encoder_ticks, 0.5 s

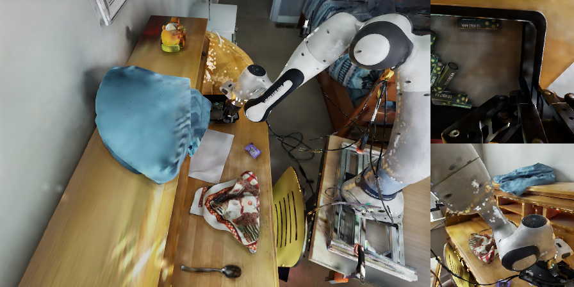R joints -34 36 19 -119 -13 173 -41, 645 -149 49, 35 3 -94, -52 84 -17, 4. Camera 407 527 887, 22 -52 -83, -92 -39 0
1658,2455,2259,696,1897,4011,1587,4

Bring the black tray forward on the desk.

1650,2437,2267,684,1899,4003,1585,0
